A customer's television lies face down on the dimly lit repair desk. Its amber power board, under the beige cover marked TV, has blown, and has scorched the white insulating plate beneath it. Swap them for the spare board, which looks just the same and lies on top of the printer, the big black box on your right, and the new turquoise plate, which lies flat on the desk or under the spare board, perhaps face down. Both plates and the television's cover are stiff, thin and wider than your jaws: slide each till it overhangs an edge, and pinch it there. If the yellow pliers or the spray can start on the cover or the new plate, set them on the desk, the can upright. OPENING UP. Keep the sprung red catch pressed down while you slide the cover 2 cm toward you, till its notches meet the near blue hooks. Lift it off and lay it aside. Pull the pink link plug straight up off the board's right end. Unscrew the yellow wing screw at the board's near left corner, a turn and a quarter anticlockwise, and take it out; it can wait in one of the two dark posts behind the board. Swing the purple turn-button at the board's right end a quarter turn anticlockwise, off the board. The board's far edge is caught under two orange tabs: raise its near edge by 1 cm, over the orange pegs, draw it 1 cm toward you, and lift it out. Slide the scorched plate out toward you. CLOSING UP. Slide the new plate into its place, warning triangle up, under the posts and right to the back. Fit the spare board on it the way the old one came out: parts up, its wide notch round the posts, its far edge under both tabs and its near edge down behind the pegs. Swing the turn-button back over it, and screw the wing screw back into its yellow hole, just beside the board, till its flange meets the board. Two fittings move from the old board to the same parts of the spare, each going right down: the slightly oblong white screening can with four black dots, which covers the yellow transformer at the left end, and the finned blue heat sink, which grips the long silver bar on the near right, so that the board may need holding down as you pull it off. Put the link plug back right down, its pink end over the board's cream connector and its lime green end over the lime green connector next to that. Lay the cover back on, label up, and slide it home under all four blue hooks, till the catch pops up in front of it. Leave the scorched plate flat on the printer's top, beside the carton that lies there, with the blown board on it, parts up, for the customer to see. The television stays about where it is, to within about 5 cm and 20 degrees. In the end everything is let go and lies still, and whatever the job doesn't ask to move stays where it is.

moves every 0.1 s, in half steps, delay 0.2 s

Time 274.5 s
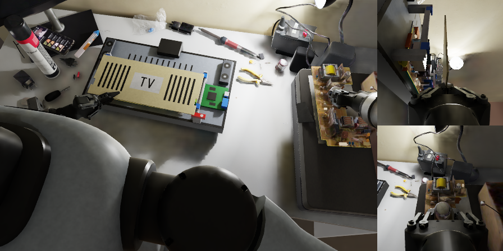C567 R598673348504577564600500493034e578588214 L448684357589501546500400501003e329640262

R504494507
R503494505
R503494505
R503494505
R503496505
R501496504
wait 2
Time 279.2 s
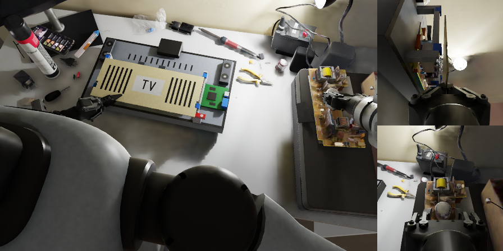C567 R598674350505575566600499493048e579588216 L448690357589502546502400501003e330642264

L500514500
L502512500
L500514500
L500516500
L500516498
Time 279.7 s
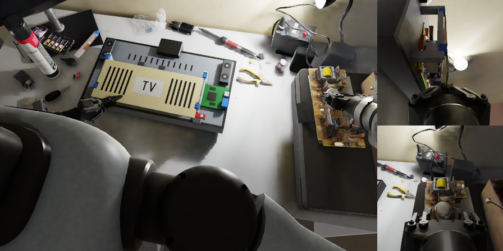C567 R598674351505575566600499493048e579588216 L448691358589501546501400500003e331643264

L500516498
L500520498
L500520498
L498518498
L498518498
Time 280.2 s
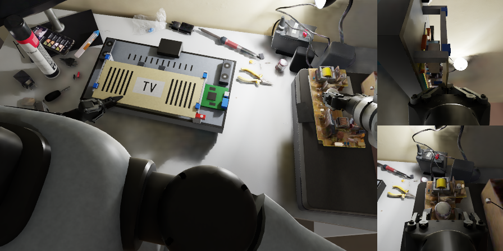C567 R598674350505575566600499493048e579588216 L449692358589500547500400500003e332644264

L498518498
L497516497
L500500500500500500497
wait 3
L501502504
L502504510499500504497
L500504510
L502502510
L502504510
L500504510
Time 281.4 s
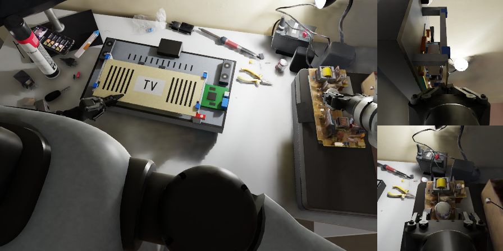C567 R598674350505575566600499493048e579588216 L449692360589501546501400500003e332645265

L502504510
L502504512
L502504510
L502502510
L502502512498500500497e497500517
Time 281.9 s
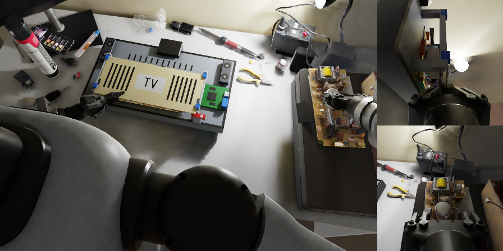C567 R598674350505575566600499493048e579588216 L449692362589501546502400500003e332646266

L502502512e496500517
L499502506
L500500500500500500497
hold
hold
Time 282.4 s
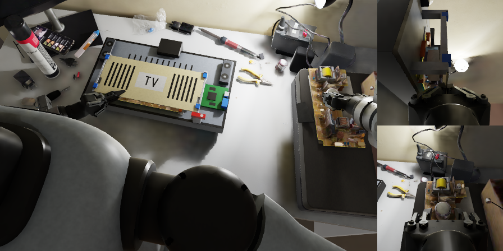C567 R598674350505575566600499493048e579588216 L450692363589501546501400501003e332646268

hold
L500500500500500500519
L500500500500500500519
L500500500500500500516
L500500500500500500505
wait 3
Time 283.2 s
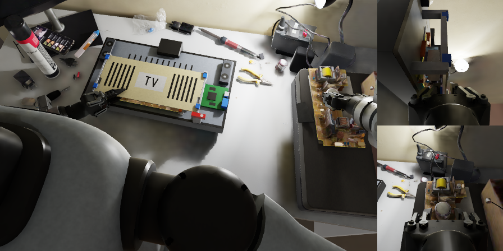C567 R598674350505575566600499493048e578588214 L449692362589501546501400501021e330644268

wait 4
R499474486 L480500492
R498448474 L461498482
R500430469 L452496475
R498428472 L454490475
R499456484 L472492485
R499460488 L475488487
R498460482 L472480483
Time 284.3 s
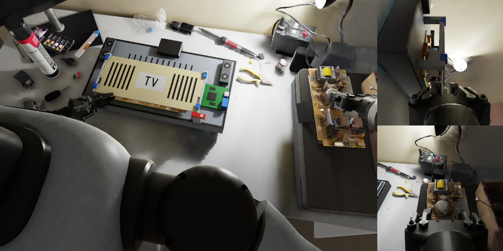C567 R598661343505575566600499493048e573588207 L440691358589502546501400502021e325637266

R500454482 L468482484
R500472490e491482488 L483486489
R499488496e497480497 L486488493
L486486491
L484488491
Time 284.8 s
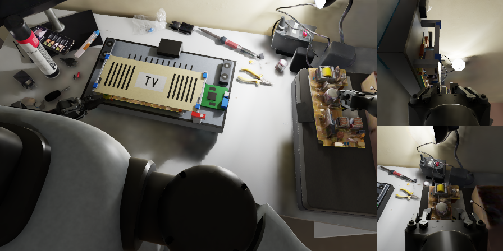C567 R598656341505575566600499493048e571587204 L434688355589502546501400502021e321631265

R500496502 L488490492
R500496502 L491492494
L491490496
L491490496
L491492496
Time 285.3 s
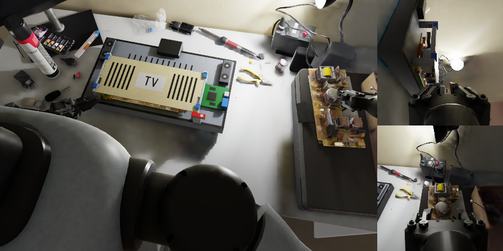C567 R598655341505575566600499493048e571586204 L431685353589502546501400502021e319627264

L493494495
L496496499
hold
hold
hold
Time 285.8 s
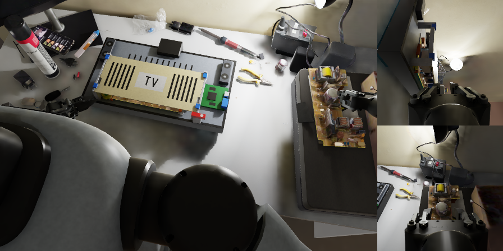C567 R598655341505575566600499493048e571586204 L430685352589502546501400502021e318626264

hold
hold
hold
hold
hold
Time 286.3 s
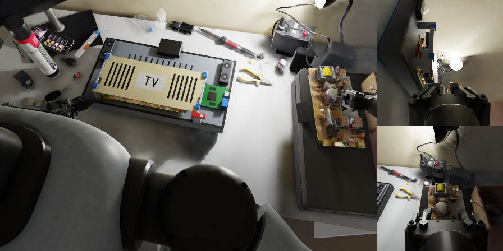C567 R598655341505575566600499493048e571586204 L430685353589502546501400501021e318626264

hold
hold
hold
hold
hold
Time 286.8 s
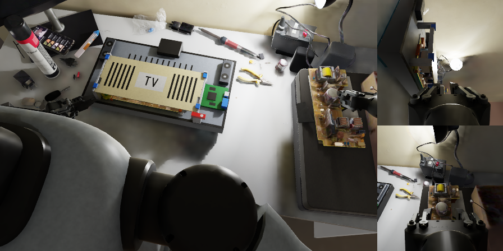C567 R598655341505575566600499493048e571586204 L430684353589501546501400501021e318626264

done
